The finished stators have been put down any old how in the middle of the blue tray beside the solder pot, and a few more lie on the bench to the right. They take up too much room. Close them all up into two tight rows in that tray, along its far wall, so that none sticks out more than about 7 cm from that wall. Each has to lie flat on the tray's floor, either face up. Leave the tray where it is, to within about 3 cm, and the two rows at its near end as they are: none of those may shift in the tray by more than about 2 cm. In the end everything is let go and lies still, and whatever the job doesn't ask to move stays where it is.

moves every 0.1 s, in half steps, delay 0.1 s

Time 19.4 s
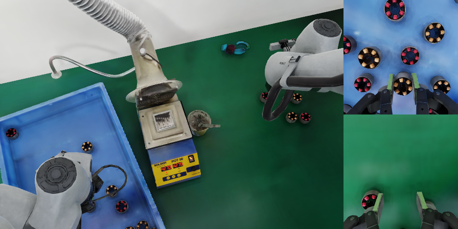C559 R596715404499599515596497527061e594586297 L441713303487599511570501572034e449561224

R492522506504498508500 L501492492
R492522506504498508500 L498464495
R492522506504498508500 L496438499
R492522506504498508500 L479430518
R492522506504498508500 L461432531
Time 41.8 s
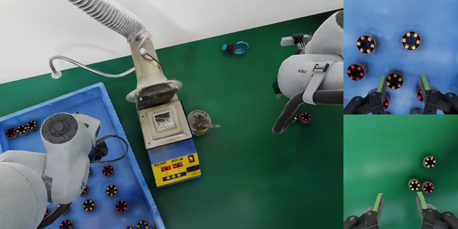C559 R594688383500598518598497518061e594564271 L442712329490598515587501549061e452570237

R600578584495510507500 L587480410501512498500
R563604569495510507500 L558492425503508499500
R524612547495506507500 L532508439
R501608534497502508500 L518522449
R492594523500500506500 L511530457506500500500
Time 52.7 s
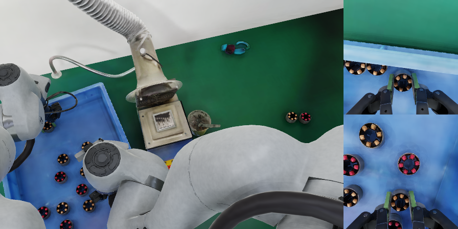C559 R460717314489599512575500566033e550581269 L399717366489598514581501558034e435598257

hold
hold
R501500498500500500514 L500498500500500500514
R501498498500500500513 L500496500500500500510
R502472501500500500513 L513490481505500504510
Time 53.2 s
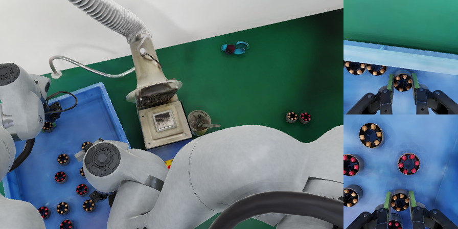C559 R460717314489599512575500566036e550581268 L399717366490598514581501558036e435598257

R506444502500500500506 L526484463510500508505
R510400501 L533482448514500509500
R517362500 L541478432515498512500
R554338504497496497515 L531474437512492513474
R590328509497490497515 L519472447511488512474
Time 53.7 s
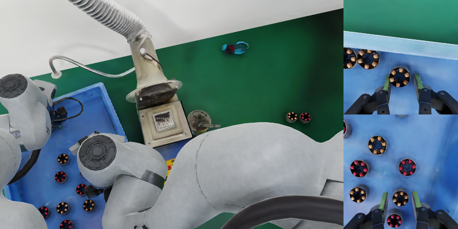C559 R458706316488598514576500566047e554576266 L403719364488597520582499557042e437595256

R638348524495486496512 L498476470507490511477
R675374533495486496500 L481480493506492508487
R700408539495484496500 L463480508504494508500
R709434540497484497500 L453480519504496508500
R712460537496482499500 L448482528504496508500
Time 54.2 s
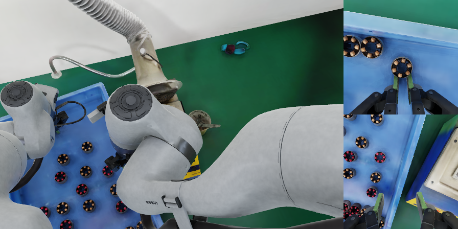C559 R479682327488598513571499570060e571563258 L403718362485596522580499560018e440592255

R711478534496482499500 L447488530502498507500
R707490539498482499500 L460492524500500506500
R703496544499484502500 L473494516
R696500553499484502500 L496482494
R689502559501484504500 L513470475
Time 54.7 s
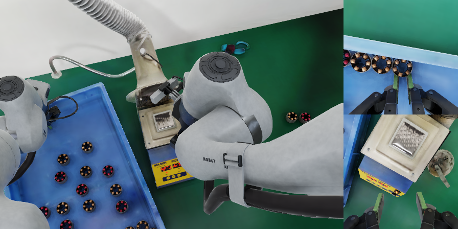C559 R516680340489599510564499577060e584556252 L397717365484596522579499562018e438594256

R683508563501482504500 L540452448
R679512564502482505500 L566436422
R676518565502482505500 L600434387502500505540
R674524566502482505500 L622438361502498505540
R670530571501484504500 L637450343501506504540
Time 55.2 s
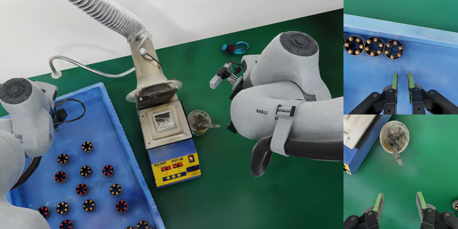C559 R551682354488599509557499582060e591556254 L406714360484596522580500560025e442588253

R666534576501484504500 L644460333497514501530
R663536584501484504500 L642466332496520499521
R662536587499482504500 L638468333496524499512
R653546584498482506500 L637468336496528499500
R641556580498482506500 L639468341497530497500
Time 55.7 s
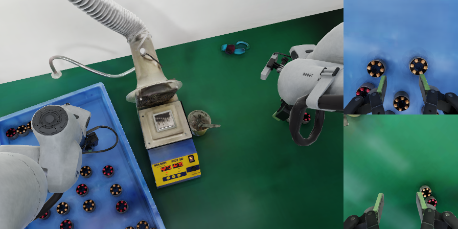C559 R585687368488599509549498587060e596559263 L433712337487597519586502550060e453573241

R603582564498484506500 L639468348498530495500
R570604548498486506500 L635468353498528495500
R532610530498490506500 L617470368498526495500
R510606525500492506500 L602470381499522497500
R498592518502496505500 L572482405501516498500
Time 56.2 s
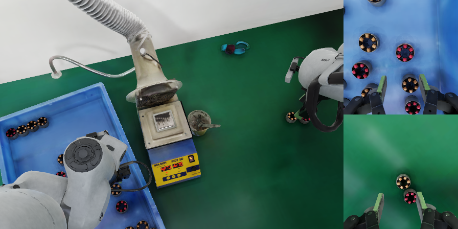C559 R604705376487599506542500591060e600568279 L460711313494599515595502531060e458564229

R495580515504498506500 L546496423504510499500
R496566511504498506500 L526512439507504498500
R500558506504498506500 L514526450507500498500
R499532510504500506500 L507534458507498498500
R497512514504500506500 L506540466
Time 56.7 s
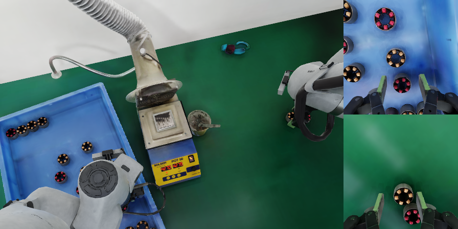C559 R604717376487599505541501591060e600575287 L466714304495599514596501526060e459562225

R495498513504500506500 L504524478
R496492511504500506500 L504508489
R495494507504500508500 L502494494
R497496503504500508500 L501486496
R495496502502500507500 L503486497
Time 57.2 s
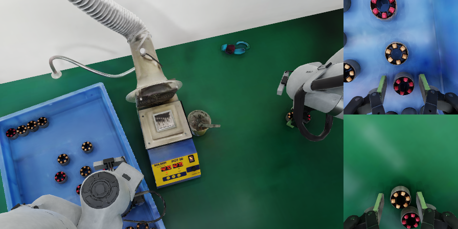C559 R604718378487599506541500591060e600576288 L466719301495599514596501527060e461564229

R495496502502500505500 L503486497
R495496502502500505500 L503486497
R496498501502500505500 L503486497
R496498501502500505500 L503486497
R496498501502500505500 L502488494
R496498501502500505500 L501488490
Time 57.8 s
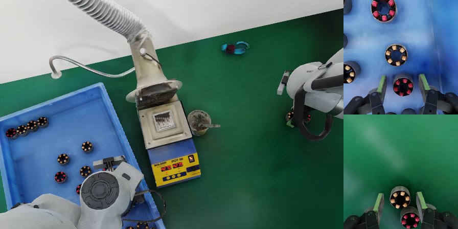C559 R604718378487599506541500591060e600576288 L466719302495599516596501527060e461564229

R496498501502500505500 L501490490
R497498501502500505500 L500490489
L500490489
L500492489
L500492489
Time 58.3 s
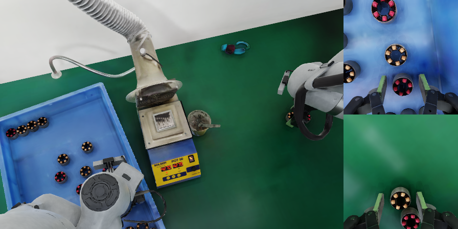C559 R604718378485599506541500591060e601576288 L466719302495598517596501527060e461564228

L501492490
L501492490
L501492490
L501492492
L499492491
L499492491
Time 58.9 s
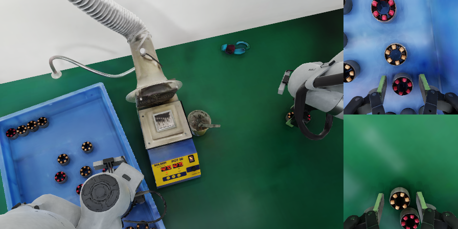C559 R603718379485599507541500591060e601576288 L467719302495598517596500527060e461564228

L499492491
L500492494
L500494494
L500494494
L500494494
L500494494
R499498497500500500460 L500494494500500500460
R499498497500500500460 L500494494500500500460
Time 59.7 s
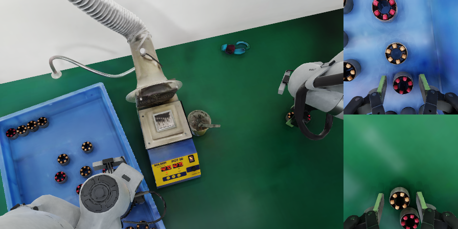C559 R603718378485599507541500591059e601576288 L466718302495598517596500527059e461564228

R499498497500500500460 L500494494500500500460
R499498497500500500460 L499496496500500500460
R501498498500500500464 L499496496500500500462
R501498498500500500466 L499498496500500500466
R501498498500500500466 L501498498500500500466
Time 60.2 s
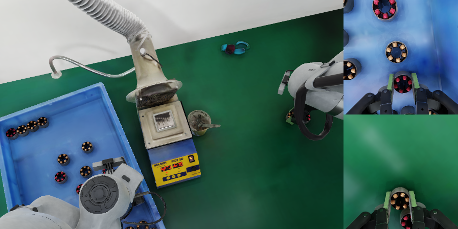C559 R603718378485599507541500591034e601576288 L466718301495598517596500527034e461563227

R501498498500500500466 L501498498500500500466
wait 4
R499468497 L500470500
R499438497 L499444502
R488386492500502500490 L484430516
R477344481497506501490 L468426529
R443340458496510501490 L438448561496494501490
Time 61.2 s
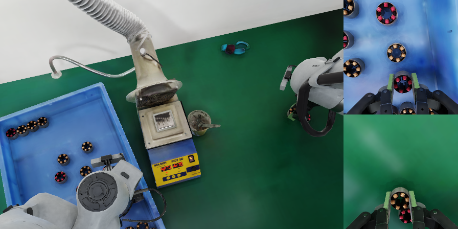C559 R603711380484598509541498591034e601572284 L466712303495598518596500528034e459561224

R413352439494512498490 L412474592496488501490
R375394415493514495490 L393496623496484499490
R351432400493516495490 L386514642494482498490
R338458394493516495490 L384528652492480497490
R337468398494518494490 L388538660492480497490
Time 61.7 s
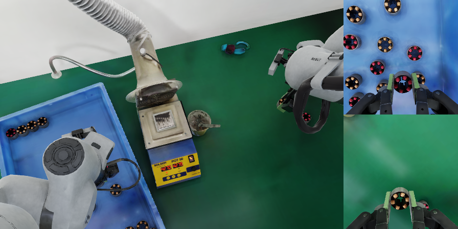C559 R582688370482598510547500588034e596560266 L448703318492598519593500537034e454562224

R342468406498518493490 L391542663492480497490
R344464413500518494490 L392544666493480495490
R345462415502518494490 L392544666493480495490
R345460417502520494490 L392544667496480494490
R342466418502520494490 L396544661496482494490
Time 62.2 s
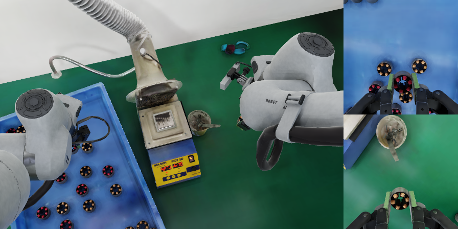C559 R550683352484598508554502584034e591556253 L425703344488598517586502551034e449572240

R340472420501520496490 L403546652496484492490
R342478420503520497490 L426566624494490492490
R341482422503520497490 L450584599496494492490
R350486409503520497490 L475592570496500492490
R357490396501520496490 L491590548497502490490
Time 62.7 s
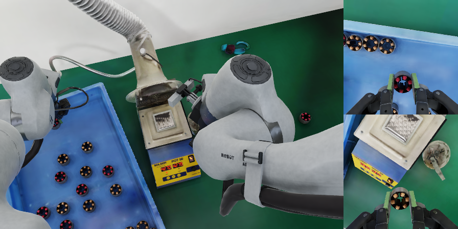C559 R518679335485598510561502579034e587555247 L408707364485598515580503559034e443588253

R362492387501520496490 L501578532495502490490
R363492383503520497490 L504566525497502490490
R355514402503520497490 L506552519497502490490
R346534420503520499490 L508542513497502490490
R345574441502520501490 L509536512497502490490
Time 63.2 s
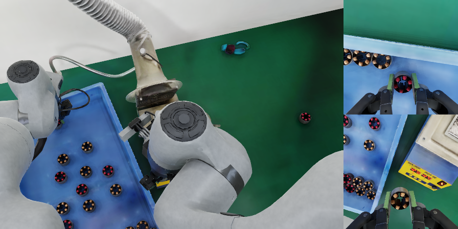C559 R493679311487599512568500573034e581555244 L406715368485598515580503559034e442596258

R344608455500520500490 L510532508497502490490
R370640473498516499490 L511532506497502490490
R390656486498514499490 L509532505495502490490
R422654504498512499490 L509532503495502490490
R445644517501510498490 L509532503495502490490
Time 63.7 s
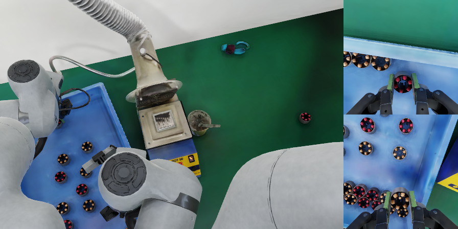C559 R473697299488598512573501568034e567563255 L406715369485598515580503559034e442596258

R461614520503508499490 L509534503498502489490
R469586523504506499490 L509534503498502489490
R474560520505504498490 L509534503497502490490
R478546520505504498490 L511534504497504490490
R481532519505504498490 L511534504497504490490
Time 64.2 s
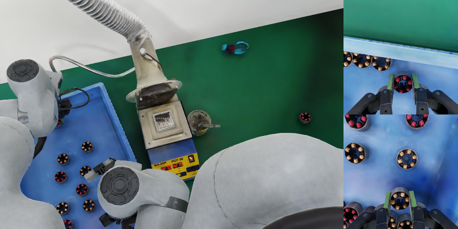C559 R469714299488599510575502566034e557572264 L406715369485598515580503560034e442597258

R483524517505504498490 L511534504497504490490
R485518518507504498490 L511534504497502490490
R486516516507502498490 L511534504497502490490
R486514516507502498490 L511532506497502490490
R486514514505502498490 L509526505497502490490
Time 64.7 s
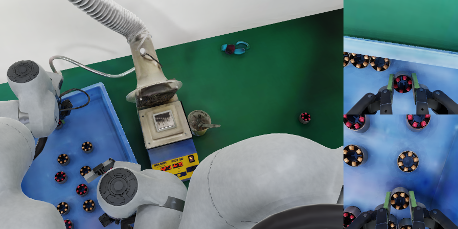C559 R468716299488599511575502566034e555574264 L406717369486598514580503559034e442597258

R488514515505504498490 L509522505499502491490
R488514515505504498490 L507520505498502493490
R488516515505504498490 L507518505498502493490
R488516515505504498490 L507518505498502493490
R488516515505504498490 L508520503498502493490
R488516515505504498490 L508520503498502493490
R488516515505504498490 L508520503498502493490
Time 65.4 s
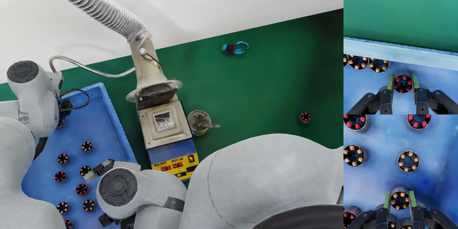C559 R468716299488599511575501566034e555574264 L406717369486598515580502559034e441598259

R489514513 L508520503498502493490
R490510509 L508520503498502493490
R495506507 L506518502498502495490
R499502504 L503514503
R503502503 L504510501
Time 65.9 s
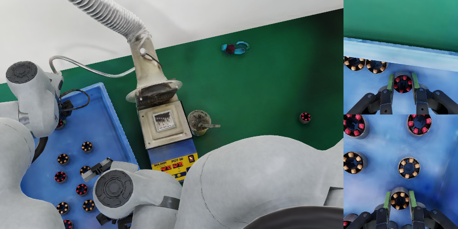C559 R466717301488598513576500565034e553576265 L407718369489598514581501559034e441599259

R504502501 L504510501
R504502501 L504510499
R504502501 L503510499
R504502501 L503510497
R504502501 L503510497
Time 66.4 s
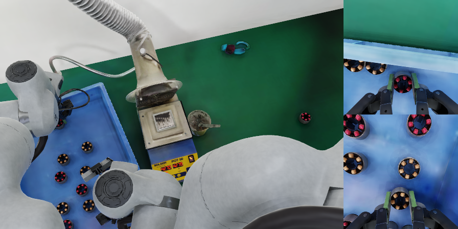C559 R466717301488598513576500565034e553576265 L407718370489598514581501558034e441599259

R504502501 L503510497
R504502501 L503510497
R502498501500500500514 L501502498501500498516
R501496498500500500512 L500496500500500500516
R503470499500500500512 L514488479505500504516
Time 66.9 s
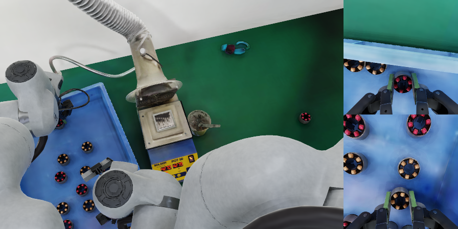C559 R466717301488598513576500565040e553575264 L407718369489598514581501558040e441599259

R504444499500500500505 L527482461509500505510
R508400501 L538480446514500509491
R513360498 L544478431515498512490
R543334509497504501515 L534478435512494513470
R576324519498506499515 L521480446509488512479
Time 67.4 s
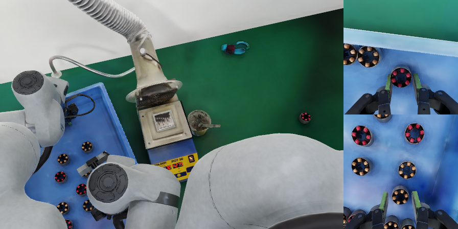C559 R465707303488598514577500564047e557571262 L411719367487597520582499557039e443596258

R624342533498510499512 L497482471506490508480
R659366542498512499500 L479486495504492508490
R681400552498514499500 L460486511504494506500
R692424557498514499500 L450486522504496506500
R690452568498514499500 L446488534504496506500
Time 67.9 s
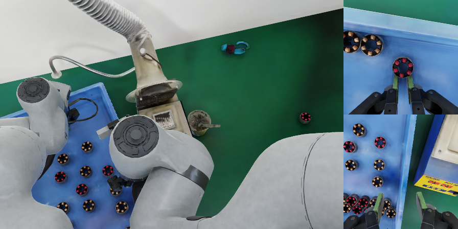C559 R483683314490598515583500556060e575559252 L411718365484596522580499560018e446593257

R687472577498514499500 L447492536
R684486580497514501500 L462496529
R679494581497514501500 L478498520
R679500574499514504500 L501484498
R677502569499514504500 L514470479
